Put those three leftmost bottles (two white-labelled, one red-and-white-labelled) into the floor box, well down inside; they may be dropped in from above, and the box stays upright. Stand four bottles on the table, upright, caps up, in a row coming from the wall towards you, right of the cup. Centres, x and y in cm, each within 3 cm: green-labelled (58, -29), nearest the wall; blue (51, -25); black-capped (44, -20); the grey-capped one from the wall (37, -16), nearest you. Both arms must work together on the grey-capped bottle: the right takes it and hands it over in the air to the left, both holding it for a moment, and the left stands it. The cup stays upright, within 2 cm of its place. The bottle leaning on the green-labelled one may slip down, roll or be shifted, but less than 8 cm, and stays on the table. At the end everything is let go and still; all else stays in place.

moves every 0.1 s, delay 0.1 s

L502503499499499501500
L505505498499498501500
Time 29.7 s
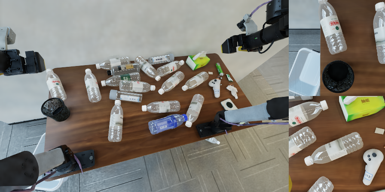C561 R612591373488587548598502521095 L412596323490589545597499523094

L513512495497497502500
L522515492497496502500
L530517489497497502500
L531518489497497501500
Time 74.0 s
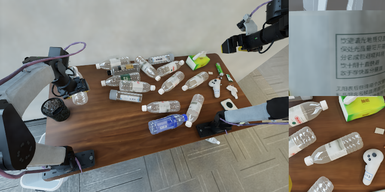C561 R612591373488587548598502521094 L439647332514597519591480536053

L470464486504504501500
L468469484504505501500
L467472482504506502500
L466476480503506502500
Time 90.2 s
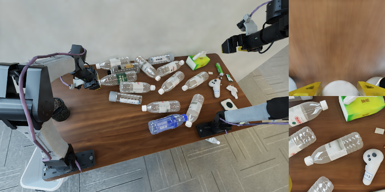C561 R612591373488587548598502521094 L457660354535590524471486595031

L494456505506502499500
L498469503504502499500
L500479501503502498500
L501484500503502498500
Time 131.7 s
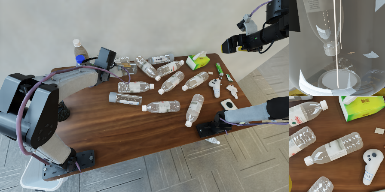C561 R612591373488587548598502521094 L462645369479571567507569428031

L499503499
L499503499
L499503499
L499503499
L499503499
L499503499
L499503499
L499503499
L499503499
L499503499
L500503499
L499502500
L499502500
hold
L498498496498500504500
L495495493497500508500
L491487486494500515500
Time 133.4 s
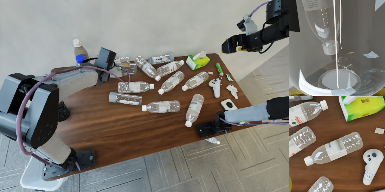C561 R612591373488587548598502521094 L461645368477572566507569428031

L490479482493500520500
L493462484494502522500
L495448487497503523500
L494439487498503524500
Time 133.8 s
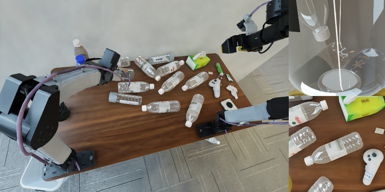C561 R612591373488587548598502521094 L459643363465572560496563422031

L493438485498503525500
L488441481496503526500
L484445479494503527500
L481446476492502529500
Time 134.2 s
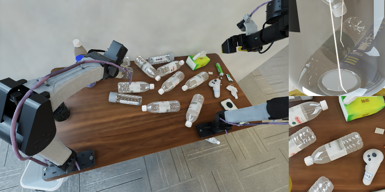C561 R612591373488587548598502521094 L459628361453564560480559422031

L480445475492502530500
L479448472491501530500
L478452468490501530500
L477457466491500530500
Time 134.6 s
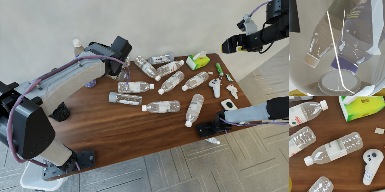C561 R612591373488587548598502521094 L455615355439555557465546419031

L477461464491500530500
L478469465493499529500
L478475467494498529500
L479488473496498528500
